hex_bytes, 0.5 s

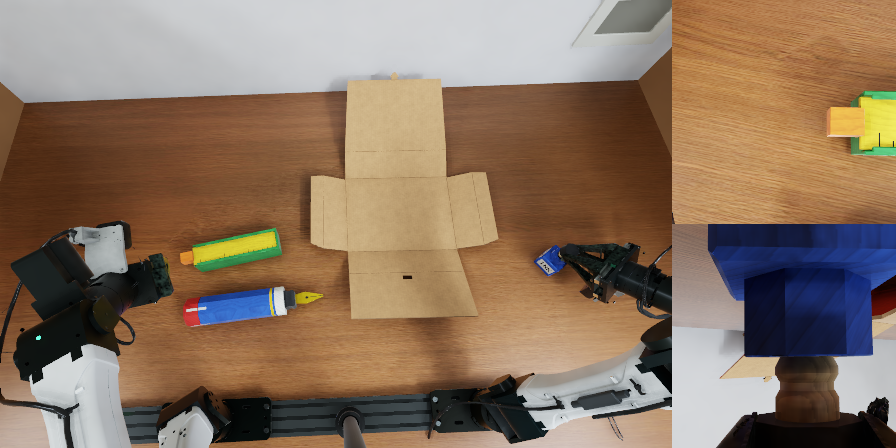R 455 710 219, -56 55 62, -74 0 -67, 25. L -337 626 166, -13 82 56, 97 0 23, 82. Camera 797, -1 93 37, 100 1 0

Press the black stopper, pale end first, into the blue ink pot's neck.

8697F784980D81681CDA98008008008008008002F8
